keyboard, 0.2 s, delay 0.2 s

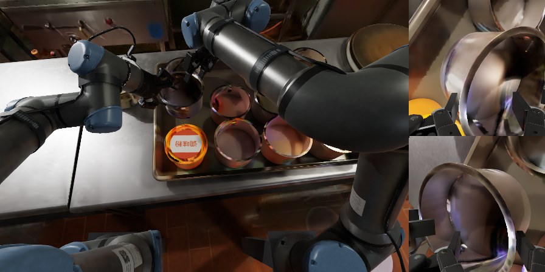R -40 563 503, -41 82 -39, 63 57 53, 63. L -123 566 433, 43 84 32, 61 -54 59, 62. Camera 766, 0 90 44, 100 0 0

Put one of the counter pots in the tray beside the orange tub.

R> f12 x1 L> a1 f12 x1
